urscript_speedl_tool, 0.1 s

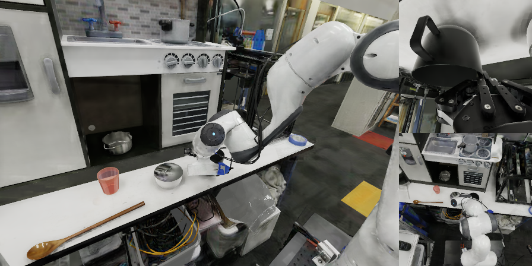R 29 500 713, -8 71 70, -99 0 -12, 5. Camera 585, 4 48 88, 100 -8 0

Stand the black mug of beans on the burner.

speedl(in_tool([-0.021, 0.000, -0.024, 0.00, 0.00, 0.00]), a=5)
rq_move(255)
